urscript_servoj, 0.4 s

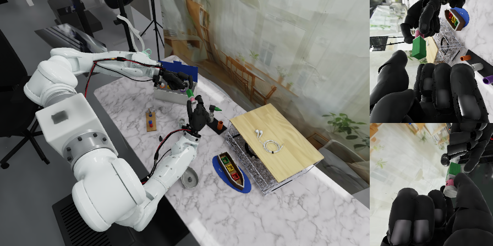R joints -90 -95 71 -78 -53 -38 -37, 452 41 306, 10 87 48, -86 32 -39, 16, tips 6 -128 191, 19 -145 184, 11 -119 114, 15 -111 103, 21 -115 96. L joints 54 -24 -40 -108 -55 13 -8, 468 108 326, -5 -100 6, 77 -8 -63, 32, tips -31 135 201, -23 167 201, -11 118 119, -7 114 105, 2 117 92. Camera 42 -428 964, 37 47 -80, 79 -61 0
servoj([-1.5625, -1.6531, 1.2369, -1.3626, -0.9244, -0.6643, -0.6411]) # right
rq_move(209) # right
set_thumb([0.006, -0.128, 0.191]) # right
set_index([0.019, -0.145, 0.184]) # right
set_middle([0.011, -0.119, 0.114]) # right
set_ring([0.015, -0.111, 0.103]) # right
set_little([0.021, -0.115, 0.096]) # right
servoj([0.9494, -0.4147, -0.6928, -1.8810, -0.9532, 0.2190, -0.1396]) # left
rq_move(164) # left
set_thumb([-0.031, 0.135, 0.201]) # left
set_index([-0.023, 0.167, 0.201]) # left
set_middle([-0.011, 0.118, 0.119]) # left
set_ring([-0.007, 0.114, 0.105]) # left
set_little([0.002, 0.117, 0.092]) # left

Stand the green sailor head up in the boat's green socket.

servoj([-1.6717, -1.5888, 1.2810, -1.5679, -0.8956, -0.4835, -0.4447]) # right
rq_move(255) # right
set_index([0.019, -0.146, 0.184]) # right
servoj([0.8963, -0.3636, -0.6779, -1.8296, -0.8248, 0.2714, -0.2116]) # left
rq_move(156) # left
set_index([-0.023, 0.166, 0.201]) # left
